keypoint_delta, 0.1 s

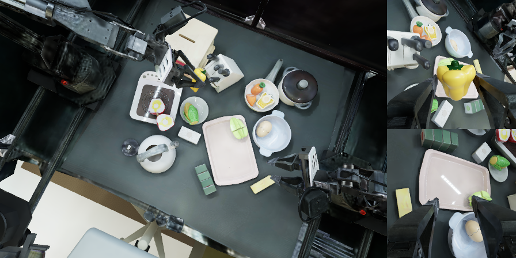R 218 582 -23, -74 66 11, -29 -46 84, 43. L 15 507 209, 85 50 -17, 20 -61 -77, 44. Camera 721, 0 99 16, 100 0 0

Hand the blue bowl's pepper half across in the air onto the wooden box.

R511508495533520481525540477 L495487524498528530479520517
